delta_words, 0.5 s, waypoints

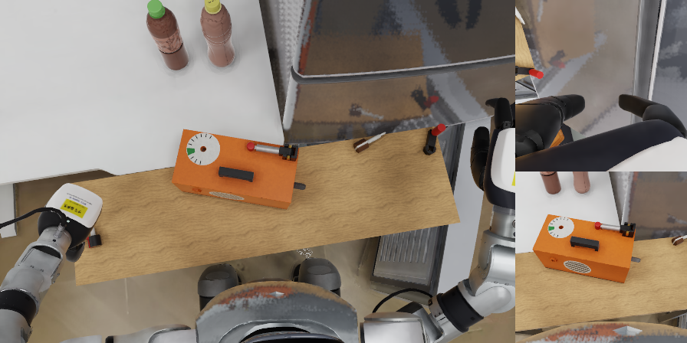R 374 610 220, 1 60 80, -4 -80 60, 38, tips -19 95 190, -19 148 198, -18 100 111, -38 101 108, -57 106 101. L -363 837 50, -19 95 -24, 18 27 95, 39, tips 10 95 192, 12 150 197, 12 102 112, 31 108 109, 50 113 101. Camera 891, 0 98 21, 100 0 0

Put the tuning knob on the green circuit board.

R right 0 tipaway 0 open 2t500501500i500499500m500500500r500500500l500500500 L right 13 down 9 near 32 tipaway 6 cw 35 tipleft 3 open 7i500499500m500500500r500500500
